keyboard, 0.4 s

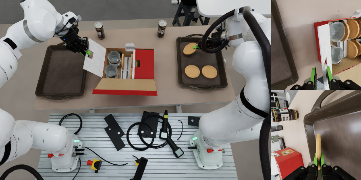R 375 897 711, -73 65 20, 63 76 -18, 8. L -271 739 558, 39 92 -8, 92 -39 -3, 25. Camera 959, -1 91 42, 100 1 0

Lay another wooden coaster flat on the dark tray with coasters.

R> d1 f2 s1 j1 z42
